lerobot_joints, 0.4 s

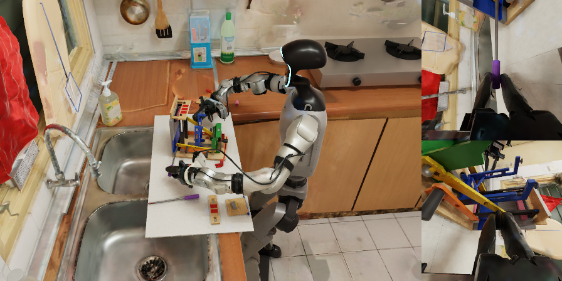R joints -63 -46 72 60 -23 -67 -23, 384 -70 91, 45 89 -8, 20 -1 98, 8. L joints -34 52 -28 30 16 -24 -23, 415 191 54, 78 -45 -44, -50 -3 -87, 13. Camera 143 1033 919, 12 -76 -64, -99 -16 0
{"right_j1.pos": -63.3, "right_j2.pos": -46.3, "right_j3.pos": 71.9, "right_j4.pos": 60.4, "right_j5.pos": -22.7, "right_j6.pos": -66.7, "right_j7.pos": -22.9, "right_grip.pos": 11, "left_j1.pos": -34.2, "left_j2.pos": 52.1, "left_j3.pos": -28.3, "left_j4.pos": 30.2, "left_j5.pos": 15.7, "left_j6.pos": -24.4, "left_j7.pos": -23.2, "left_grip.pos": 17}

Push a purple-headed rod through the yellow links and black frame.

{"right_j1.pos": -63.3, "right_j2.pos": -46.3, "right_j3.pos": 71.9, "right_j4.pos": 60.4, "right_j5.pos": -22.7, "right_j6.pos": -66.7, "right_j7.pos": -22.9, "right_grip.pos": 0, "left_j1.pos": -35.7, "left_j2.pos": 53.8, "left_j3.pos": -27.5, "left_j4.pos": 30.4, "left_j5.pos": 13.3, "left_j6.pos": -25.8, "left_j7.pos": -26.1, "left_grip.pos": 0}
